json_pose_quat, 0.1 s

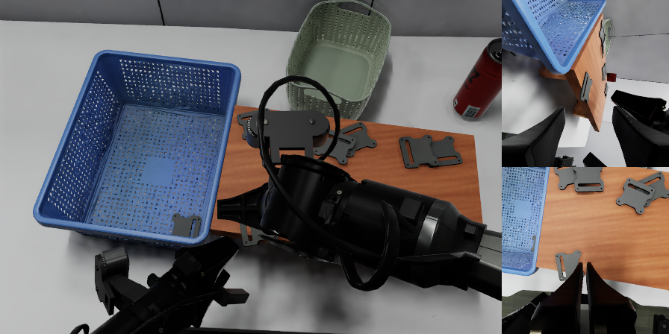R 228 -15 179, 41 4 -91, 7 -100 -1, 5. L 167 53 149, 72 -60 -35, 27 -22 94, 57. Camera -2 11 691, 48 2 -88, 5 -100 0
{"right": {"position": [0.228, -0.015, 0.179], "rotation": [0.015, -0.977, -0.035, -0.210], "gripper": 0.005}, "left": {"position": [0.167, 0.053, 0.149], "rotation": [0.517, 0.744, 0.348, 0.241], "gripper": 0.057}}

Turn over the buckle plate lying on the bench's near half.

{"right": {"position": [0.231, -0.060, 0.183], "rotation": [0.000, -0.987, -0.001, -0.162], "gripper": 0.000}, "left": {"position": [0.186, 0.046, 0.147], "rotation": [0.526, 0.743, 0.336, 0.240], "gripper": 0.058}}
